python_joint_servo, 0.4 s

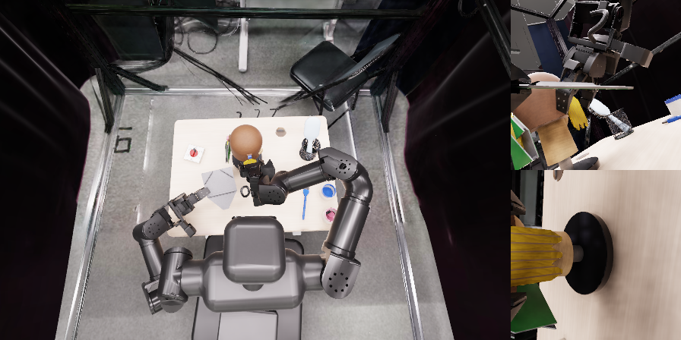R joints -105 -23 130 -124 45 24 61, 458 -4 143, 70 13 -70, -17 98 0, 72. L joints 21 15 29 -117 -107 -72 44, 335 184 155, 48 -86 16, 46 9 -88, 2. Camera 25 1 1270, 33 -2 -94, -4 -100 1
right.servo_j([-1.838, -0.399, 2.267, -2.167, 0.791, 0.417, 1.060])
right.gripper.move(0.072)
left.servo_j([0.369, 0.268, 0.513, -2.044, -1.863, -1.256, 0.776])
left.gripper.move(0.002)

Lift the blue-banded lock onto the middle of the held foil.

right.servo_j([-1.836, -0.395, 2.267, -2.158, 0.785, 0.411, 1.059])
right.gripper.move(0.062)
left.gripper.move(0.000)
